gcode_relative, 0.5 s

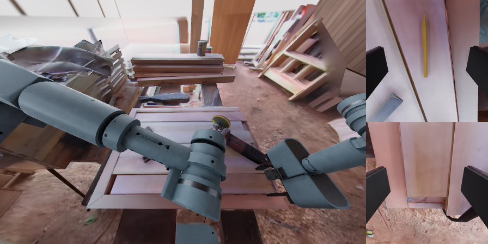R 454 -310 167, 0 0 -100, 100 0 0, 79. L 452 -37 155, 0 0 -100, -98 21 0, 87. Base. Camera 376 1 602, 64 0 -77, 0 -100 0

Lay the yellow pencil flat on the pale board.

T1 G91 G1 X0.0 Y0.0 Z0.0 A0.0 B0.0 C0.0 S78.1
T2 G91 G1 X0.5 Y-0.6 Z25.9 A-0.1 B0.0 C0.2 S87.6
